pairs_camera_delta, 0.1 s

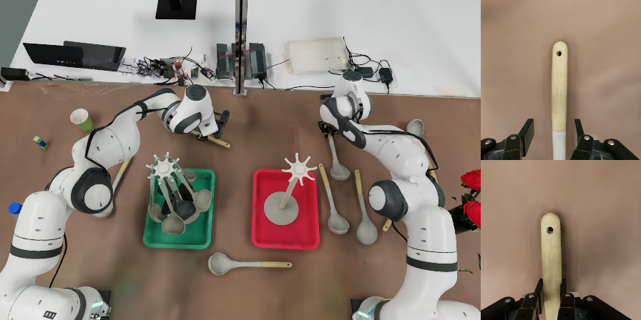R 404 -115 1434, 1 54 84, 99 -9 5, 21. L -141 -116 1384, 2 32 95, -36 89 -29, 50. Camera 1267, 2 -42 -91

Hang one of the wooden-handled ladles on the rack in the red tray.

R: position x=+0 y=+0 z=-3 rotation rx=-0.2 ry=-0.4 rz=+0.2 grip=-21 | L: position x=+0 y=+0 z=+0 rotation rx=+0.0 ry=+0.0 rz=+0.1 grip=+1
